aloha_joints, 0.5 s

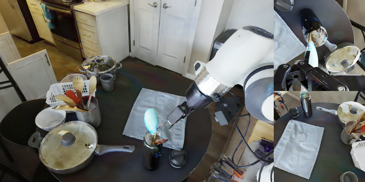R joints 27 -37 -5 -169 6 156 24, 372 168 366, 33 24 -91, 6 96 27, 88. Camera 212 541 832, 50 -57 -65, -76 -65 -1
[0.468, -0.638, -0.080, -2.946, 0.107, 2.730, 0.426, 0.99]

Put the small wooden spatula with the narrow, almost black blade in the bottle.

[0.441, -0.626, -0.059, -2.939, 0.079, 2.715, 0.466, 1.00]
